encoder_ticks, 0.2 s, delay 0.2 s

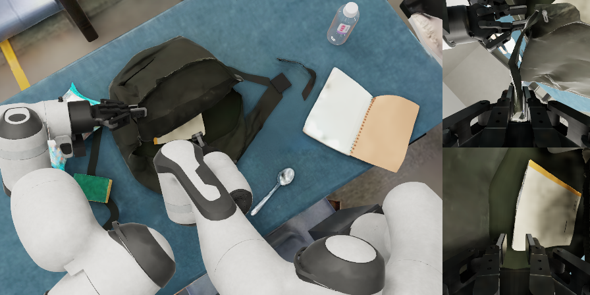R joints -91 -43 133 -120 165 189 124, 468 8 63, 60 -6 -80, 79 -12 60, 25. L joints 1 41 6 -89 -61 81 -133, 591 96 197, -33 -88 -33, 74 -2 -68, 11. Camera 250 79 1181, 16 -10 -98, -55 -84 0
1008,1563,3561,686,3923,4197,3456,25,2063,2515,2121,1036,1359,2971,537,11

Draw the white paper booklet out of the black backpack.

968,1515,3591,738,3928,4216,3461,25,2063,2515,2121,1036,1359,2971,537,0
